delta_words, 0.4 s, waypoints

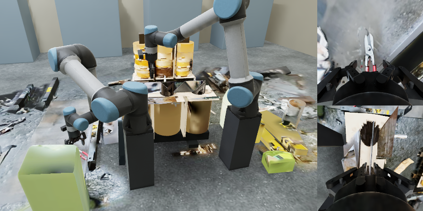R -43 515 1351, 0 99 10, -17 -10 98, 23. L -549 982 1198, 0 100 0, 64 0 77, 85. Camera 653, 0 48 88, 100 0 0

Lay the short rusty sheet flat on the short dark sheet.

R right 4 up 9 near 6 tipaway 2 ccw 3 tipleft 1 open 62 L right 0 open 1
